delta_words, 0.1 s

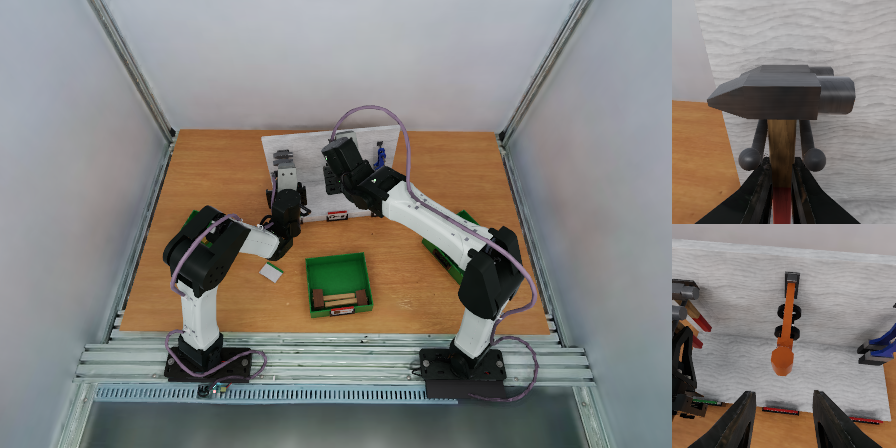R 15 706 565, -17 62 76, 98 1 22, 35. L -134 806 624, -14 11 98, 99 2 13, 12. Camera 951, 1 86 50, 100 -1 0

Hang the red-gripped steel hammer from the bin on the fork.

R right 0 open 1 L down 7 away 5 tipaway 0 close 12
